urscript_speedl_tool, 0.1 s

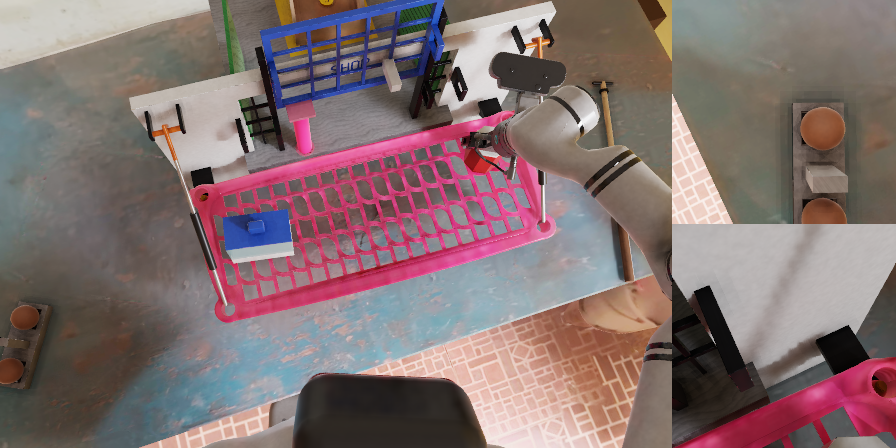R 262 823 389, 5 94 35, 99 1 -17, 56. L -577 833 35, 0 100 2, 99 0 -14, 63. Camera 992, 0 96 29, 100 0 0

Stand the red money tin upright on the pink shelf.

speedl(in_tool([-0.009, -0.001, 0.004, 0.00, 0.01, -0.03]), a=5) # right
rq_move(0) # right
speedl(in_tool([0.069, 0.007, 0.103, 0.00, 0.00, 0.00]), a=5) # left
rq_move(57) # left
